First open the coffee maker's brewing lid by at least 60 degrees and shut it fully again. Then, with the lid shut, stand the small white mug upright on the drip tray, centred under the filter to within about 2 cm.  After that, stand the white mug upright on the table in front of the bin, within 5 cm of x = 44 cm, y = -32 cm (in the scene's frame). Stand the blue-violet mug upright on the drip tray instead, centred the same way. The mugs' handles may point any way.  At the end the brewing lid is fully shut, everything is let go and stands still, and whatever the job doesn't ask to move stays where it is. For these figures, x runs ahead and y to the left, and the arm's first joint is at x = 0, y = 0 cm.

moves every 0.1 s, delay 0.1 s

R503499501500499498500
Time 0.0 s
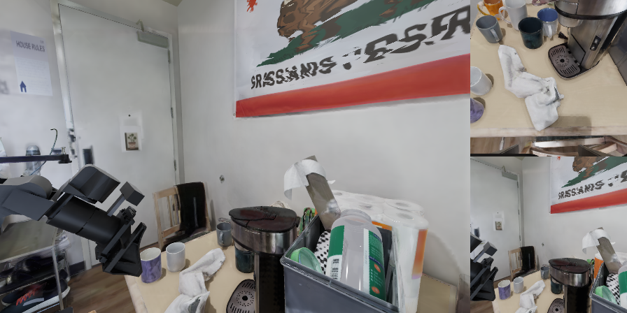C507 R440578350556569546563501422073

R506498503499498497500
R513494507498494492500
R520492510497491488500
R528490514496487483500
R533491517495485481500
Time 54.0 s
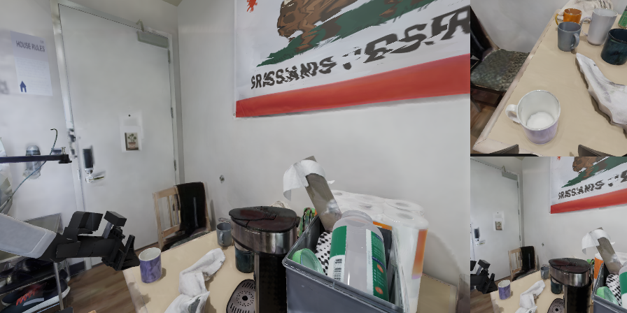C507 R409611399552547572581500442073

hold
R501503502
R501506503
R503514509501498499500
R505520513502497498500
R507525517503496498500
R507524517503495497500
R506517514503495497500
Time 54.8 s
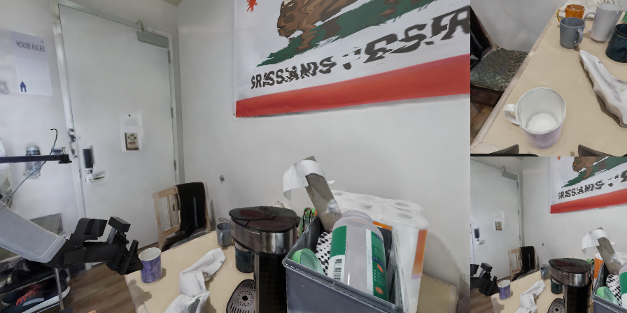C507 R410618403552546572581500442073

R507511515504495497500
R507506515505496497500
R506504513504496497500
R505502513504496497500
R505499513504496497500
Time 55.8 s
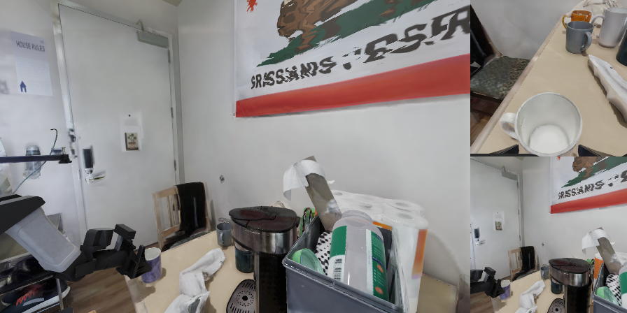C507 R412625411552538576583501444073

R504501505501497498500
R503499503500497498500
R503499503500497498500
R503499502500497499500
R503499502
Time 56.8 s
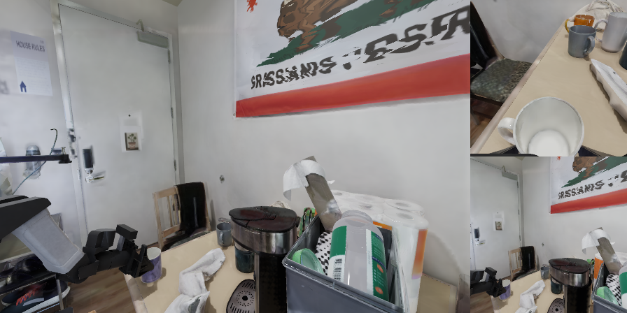C507 R413625413551536578584500446073

hold
R499501500500500500460
R499501500500500500460
R500501500500501500460
R500501500500501500460
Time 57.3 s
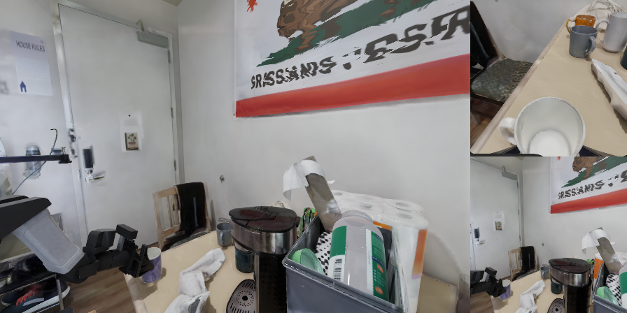C507 R413625413550536579584500446070

R500501499500501500460
R500497499
R500493499
R500483499
R500473498
R499460496
R498447493
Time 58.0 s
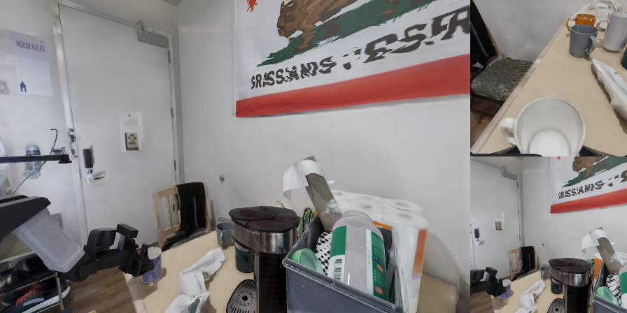C507 R413625413550538578584499446070

R498430494503501499490
R498414496507501498490
R500424501509501498490
R500429501509501498490
R499438498507501499490
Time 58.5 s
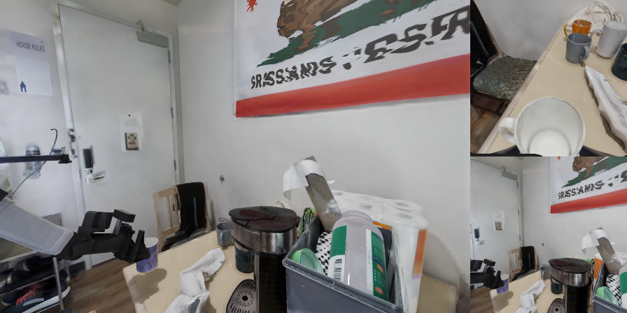C507 R412610410550541577584498446070

R498449494504501499490
R499451495506501499490
R500455499508501498490
R500460502509501498490
R500462503509501498490
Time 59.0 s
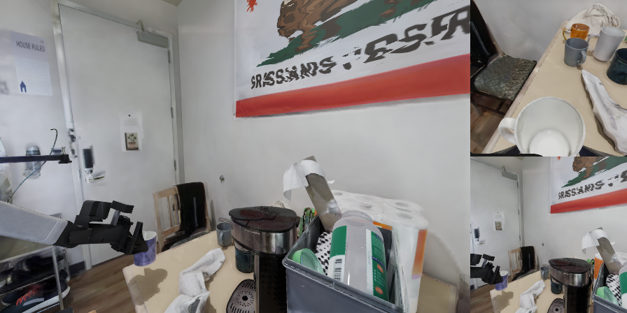C507 R412604407549544575584497446070

R501461504510501498490
R501459505511501498490
R501458506512501497490
R502460507512501497490
R501468506510501498490
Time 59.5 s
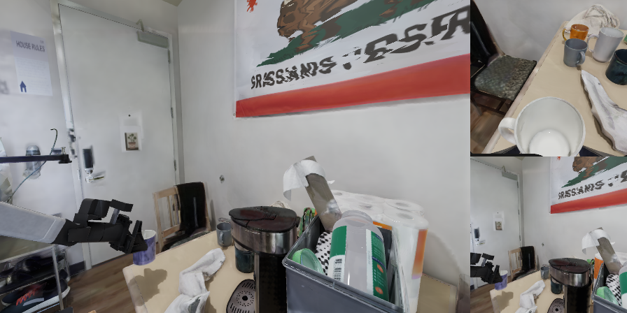C507 R412601407549543576584497446070

R501481505506501499490
R501494503503501499490
hold
R501503500
R501504499
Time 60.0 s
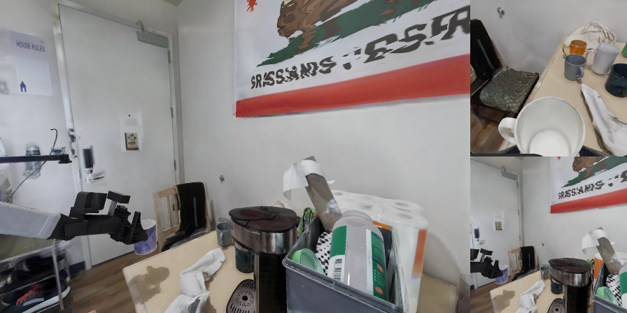C507 R412593409550536579584500446070

R501505499
R501505499
R500506499
R500507498
R499507498
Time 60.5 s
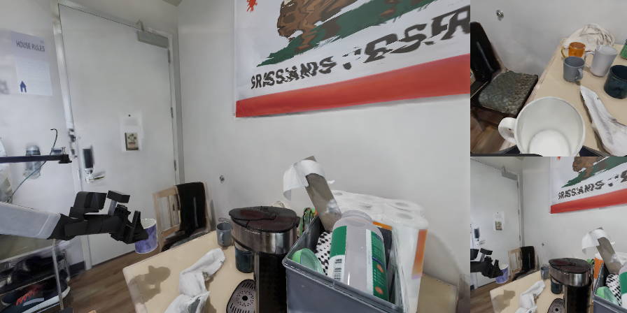C507 R412592409551535578584500446070

R499507499
R503507498
R508507498498501501490
R520506498498503501490
R530505498498504501490
R542505499498506501490
R548501502499506501490
R543496505500504500490
R541493506501503500490
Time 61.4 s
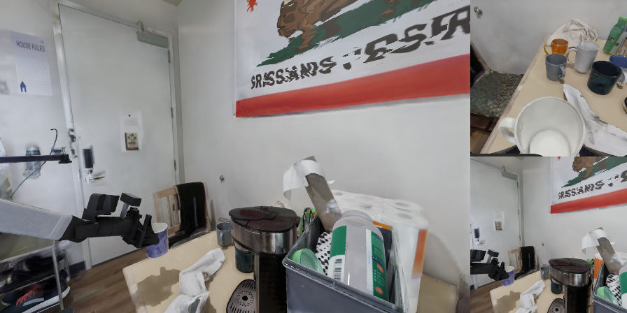C507 R425595406559537572577499437070

R541494506500502500490
R544496506500503500490
R533498505
R533500504498501500490
R534501504498501500490
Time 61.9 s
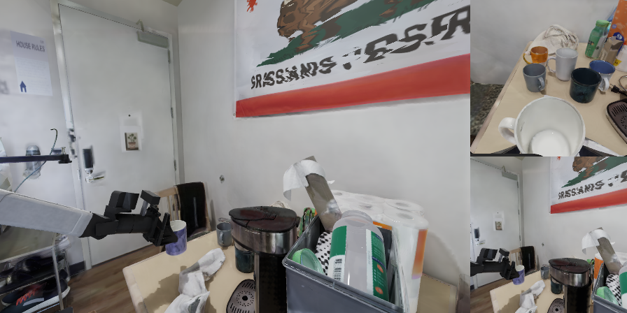C507 R442593406566535567571501429070

R542501504498502500490
R534502501497501501490
R535505497496501501490
R535509496496501501490
R540513496496502501490
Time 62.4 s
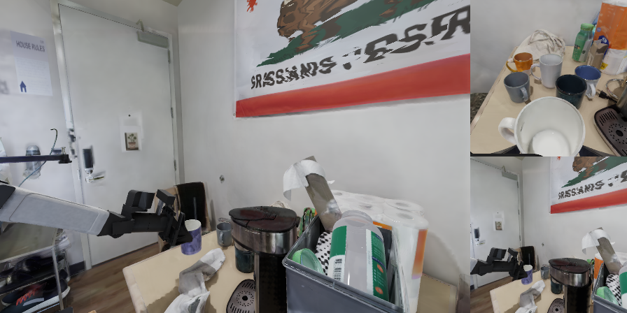C507 R456593406571533562565502424070

R531513496496501502490
R532516493496501501490
R532516492497500501490
R537517491498501501490
R531512493
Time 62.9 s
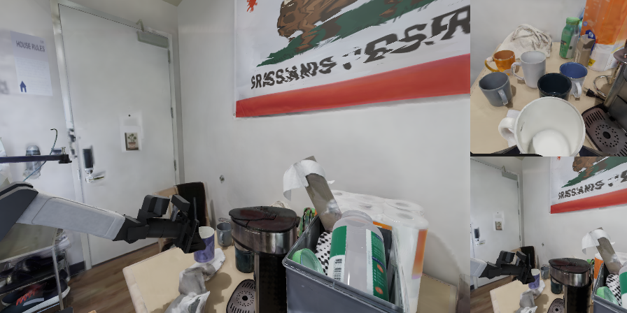C507 R468599403574536556560501420070

R532512492499500499490
R533511493500499498490
R535511495501499498490
R538515490
R538517486
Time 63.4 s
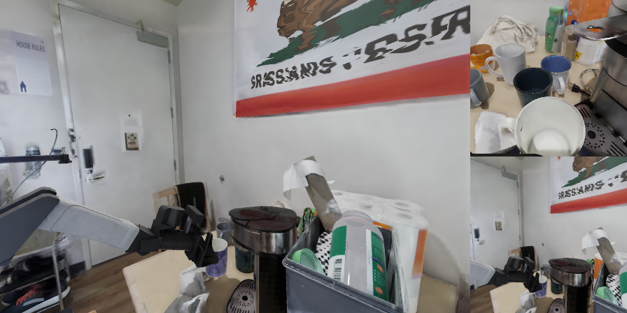C507 R480607397577539551555500416070

R530513490501497498490
R529513490501496497490
R529513490502495497490
R522508496502494497490
R523507494501494498490
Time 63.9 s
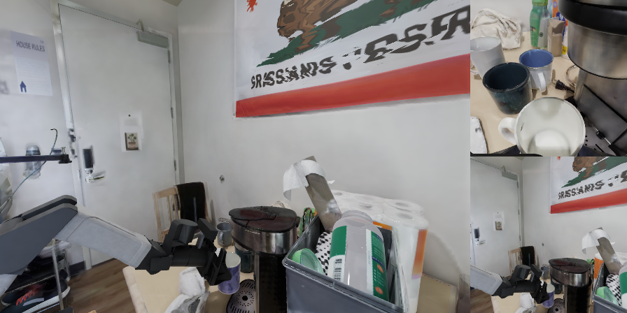C507 R490615389578539549552501415070

R524505493501495498490
R525502494501494497490
R525500493501495497490
R522500494500495497490
R515498499500495498490
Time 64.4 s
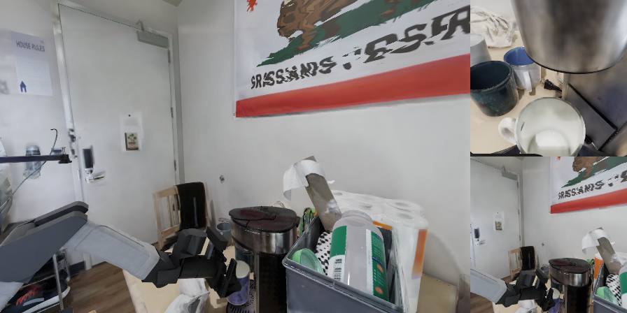C507 R497618384578538549552501415070

R512499501500494498490
R511501502500494498490
R512503501500494499490
R514504498500495499490
R513505498500496499490
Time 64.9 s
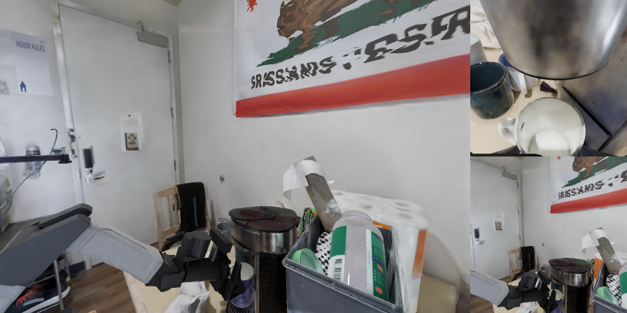C507 R500619383578538550554501416070

R511506499500496498490
R508504502500496498490
R507502503500495498490
R506502503500495499490
R505502503500495499490
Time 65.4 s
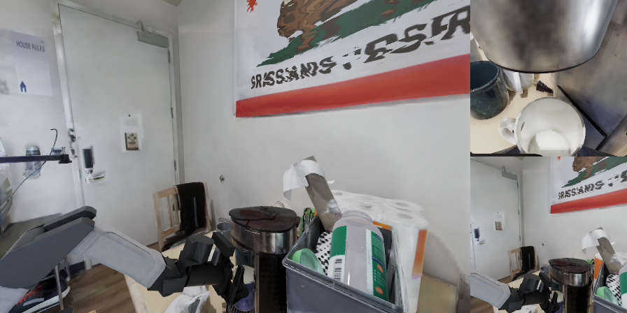C507 R502621382578537550553501415070

R506502502500496499490
R506502502500496499490
R505501501500497500490
R502501500
hold
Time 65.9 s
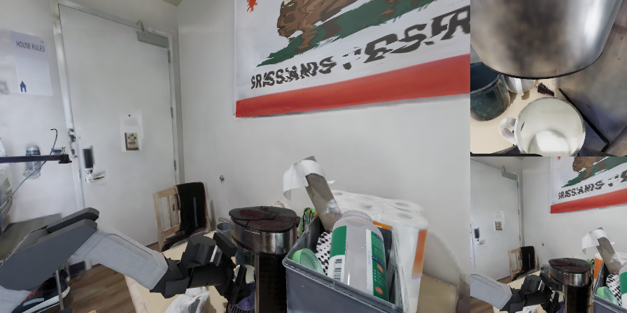C507 R504621382577536552556501417070

hold
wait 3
R499502500
R499502500
R499502500
R499502500499500501514
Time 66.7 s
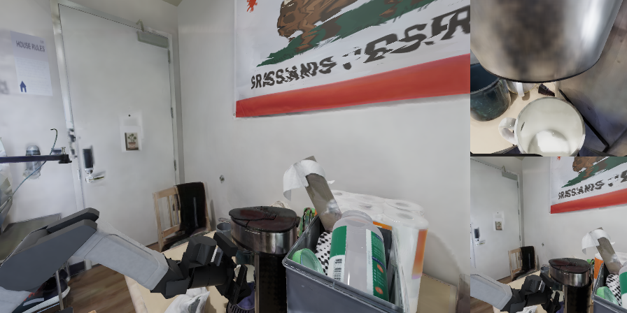C507 R504620382577536553557501418070

R499502499499500500505
R499502500499500500505
hold
R499502499
R499504498
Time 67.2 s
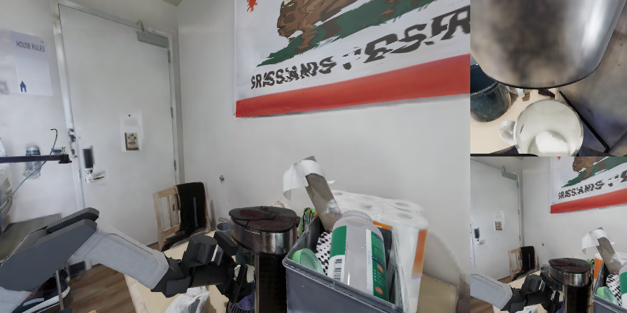C507 R504620383577536553557501418073

R499504498
R497488497501500499500
R496472496502500496500
R489466492502500496500
R483461488502500497500
R475457482
R470462477
R466473473
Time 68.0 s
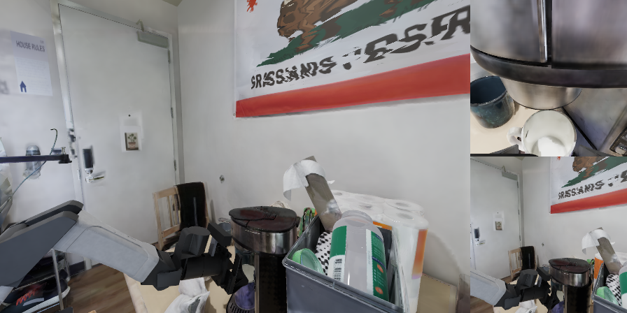C507 R501609380578531554557500418073

R467484473498500503500
R471492474498500504500
R477500478498500504500
R478504480497500505500
R479506482497500505500
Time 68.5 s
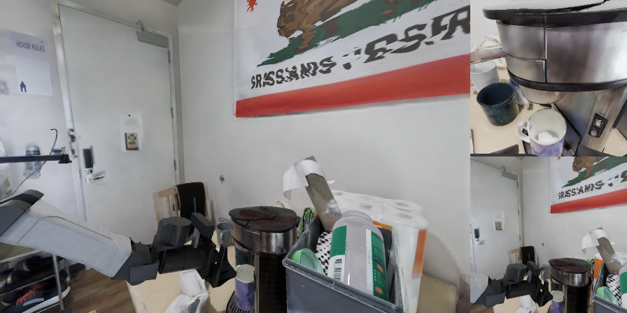C507 R493599374579528554556500417073

R479504483498500505500
R480503484498500505500
R482504485498500505500
R483507486497499505500
R482509485497499506500
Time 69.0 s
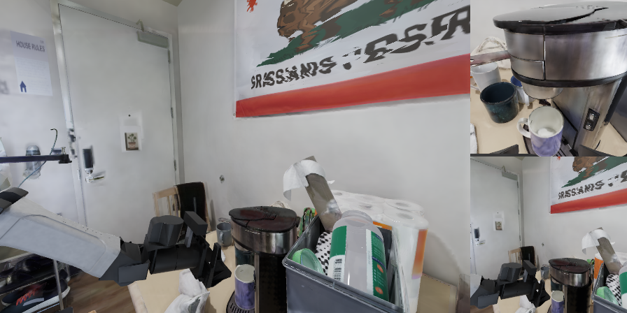C507 R490596371580527554556500417073

R482511485497499506500
R482510485497499506500
R484511488497499506500
R485512489497499506500
R486514490497499507500
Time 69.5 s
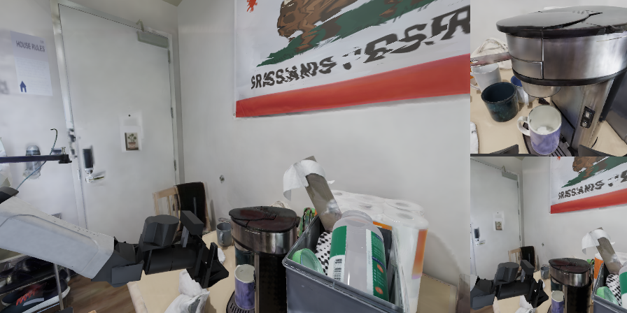C507 R488594369580526554556499417073

R486514490497499507500
R486514490497499507500
R486514490497500507500
R488512492497500506500
R492510495498500505500
R496507498499500503500
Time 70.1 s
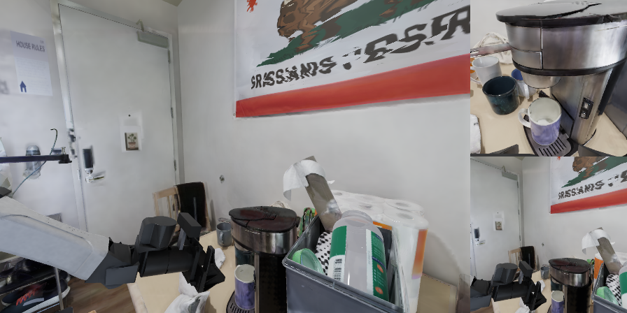C507 R485596367579530554556500417073

R498505499
hold
hold
hold
hold
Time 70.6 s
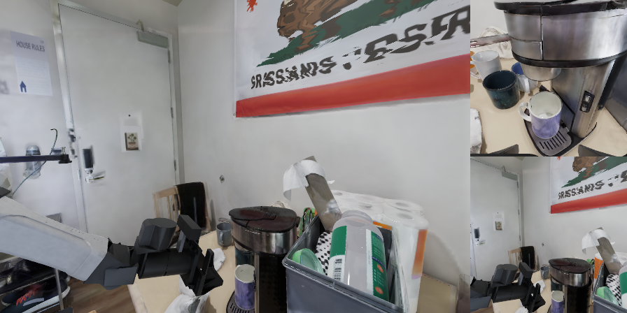C507 R484598367578533554557500418073

hold
hold
hold
hold
hold
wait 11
